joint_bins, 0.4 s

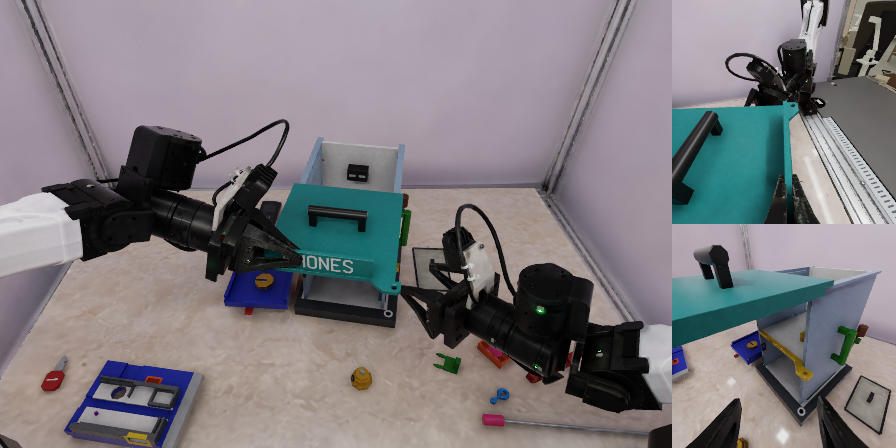R joints 58 66 24 32 18 4, 238 -115 204, 75 64 -18, 64 -77 -2, 59. L joints -37 81 65 -15 61 27, 203 62 295, -19 -95 -26, -98 20 1, 5. Camera -174 19 664, 76 -2 -65, -2 -100 0

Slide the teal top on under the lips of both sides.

128 128 128 128 128 128 162 130 134 135 126 129 130 0
